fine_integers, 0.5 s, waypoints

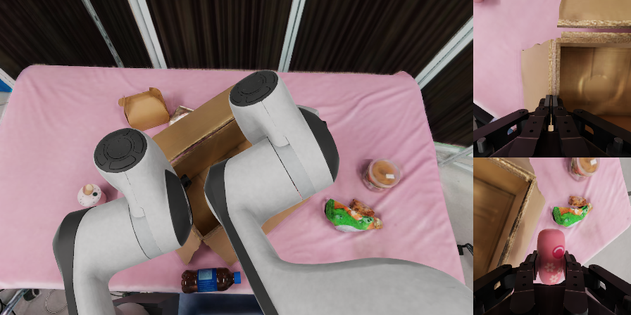R 338 -163 235, -14 -38 -91, -44 -80 40, 30. L 302 130 178, 0 -1 -100, 65 -76 0, 1. Camera 161 -19 855, 36 0 -93, 2 -100 1
33772,-16289,23452,26411,-6640,-582,2974,30216,13045,17840,29420,10873,-29,117

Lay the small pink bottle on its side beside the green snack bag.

24029,-19348,23077,25226,-10706,-1295,40,29976,13207,18231,29452,10950,-86,23
